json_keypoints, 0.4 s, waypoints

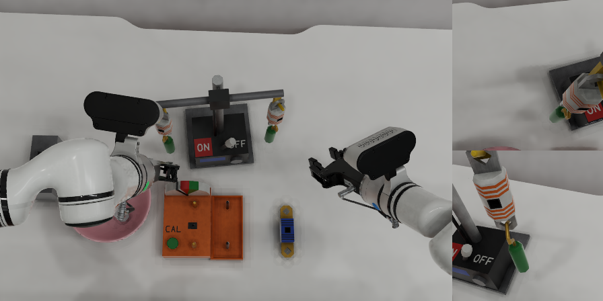R 401 -171 98, 52 42 -75, 51 -85 -12, 36. L 363 107 161, 35 -11 -93, -17 -98 5, 26. Camera 103 -10 1057, 31 1 -95, 3 -100 0
{"right": {"points": [339.2, -221.5, 187.9, 386.9, -147.7, 101.6, 415.6, -195.3, 94.9]}, "left": {"points": [320.9, 120.0, 272.2, 359.1, 84.4, 161.7, 367.0, 130.0, 159.4]}}

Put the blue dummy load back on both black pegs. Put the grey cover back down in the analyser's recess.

{"right": {"points": [305.7, -159.9, 195.7, 329.4, -114.3, 83.7, 343.7, -168.1, 78.8]}, "left": {"points": [351.0, 231.8, 254.1, 365.6, 205.3, 135.8, 366.9, 251.2, 134.6]}}
